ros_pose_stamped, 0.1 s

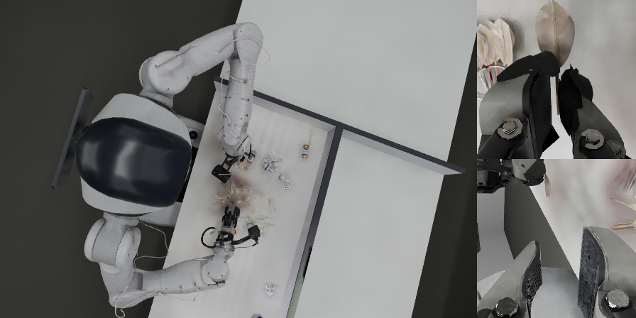R 286 -73 119, -4 92 -40, 20 -38 -90, 21. L 234 114 64, 1 -16 -99, -95 32 -6, 1. Camera 298 -16 1462, -3 9 -100, 96 27 0
right_pose: {position: {x: 0.2857, y: -0.0726, z: 0.1186}, orientation: {x: -0.830, y: -0.094, z: -0.037, w: 0.548}}
right_gripper: {position: 0.0212}
left_pose: {position: {x: 0.2337, y: 0.1142, z: 0.0637}, orientation: {x: 0.580, y: -0.811, z: 0.068, w: 0.043}}
left_gripper: {position: 0.0007}

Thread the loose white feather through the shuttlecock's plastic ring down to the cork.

right_pose: {position: {x: 0.2715, y: -0.0415, z: 0.1228}, orientation: {x: -0.827, y: -0.098, z: -0.034, w: 0.552}}
right_gripper: {position: 0.0207}
left_pose: {position: {x: 0.2372, y: 0.1151, z: 0.0759}, orientation: {x: 0.598, y: -0.792, z: 0.113, w: 0.052}}
left_gripper: {position: 0.0000}
